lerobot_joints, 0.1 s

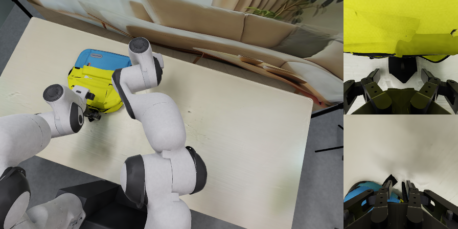R joints 4 53 25 -78 -22 131 50, 692 69 47, 4 7 -100, -88 -47 -7, 30. L joints -32 19 34 -147 -30 160 -14, 436 276 19, 0 1 -100, -4 -100 -1, 81. Camera 324 -178 1003, 23 7 -97, 28 -96 0
{"right_j1.pos": 3.9, "right_j2.pos": 53.4, "right_j3.pos": 24.8, "right_j4.pos": -78.3, "right_j5.pos": -22.3, "right_j6.pos": 130.9, "right_j7.pos": 49.6, "right_grip.pos": 35, "left_j1.pos": -32.4, "left_j2.pos": 18.8, "left_j3.pos": 34.0, "left_j4.pos": -146.7, "left_j5.pos": -29.9, "left_j6.pos": 159.7, "left_j7.pos": -14.3, "left_grip.pos": 95}

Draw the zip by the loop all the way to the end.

{"right_j1.pos": 1.9, "right_j2.pos": 51.6, "right_j3.pos": 26.1, "right_j4.pos": -80.5, "right_j5.pos": -21.0, "right_j6.pos": 131.4, "right_j7.pos": 48.7, "right_grip.pos": 35, "left_j1.pos": -34.4, "left_j2.pos": 16.4, "left_j3.pos": 36.6, "left_j4.pos": -147.7, "left_j5.pos": -27.7, "left_j6.pos": 158.7, "left_j7.pos": -16.5, "left_grip.pos": 95}
